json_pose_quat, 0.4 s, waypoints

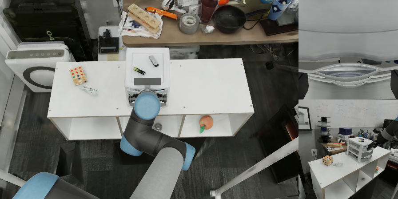R 599 -77 138, 56 0 -83, -1 -100 0, 85. Camera 108 -77 1053, 46 -1 -89, -2 -100 0
{"arm": {"position": [0.599, -0.077, 0.138], "rotation": [0.001, 0.957, -0.007, 0.292], "gripper": 0.085}}

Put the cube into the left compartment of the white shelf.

{"arm": {"position": [0.579, -0.069, 0.156], "rotation": [0.000, 0.957, -0.007, 0.291], "gripper": 0.074}}
